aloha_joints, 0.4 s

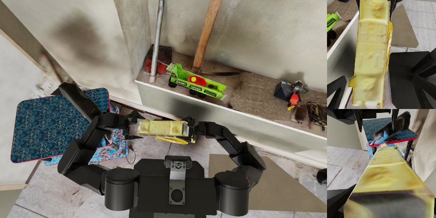R joints -24 37 35 -123 -64 30 51, 287 -28 279, 9 92 -37, 100 -10 -1, 82. L joints 22 -54 -18 115 90 -53 -67, 282 166 301, -2 -84 -54, -100 3 -1, 99. Camera 46 52 1170, 37 1 -93, 3 -100 1
[0.386, -0.938, -0.318, 2.015, 1.575, -0.926, -1.170, 0.99, -0.422, 0.641, 0.605, -2.142, -1.122, 0.526, 0.887, 0.82]

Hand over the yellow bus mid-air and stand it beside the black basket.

[0.392, -0.939, -0.321, 2.015, 1.571, -0.926, -1.171, 0.99, -0.453, 0.604, 0.636, -2.137, -1.125, 0.547, 0.904, 0.41]
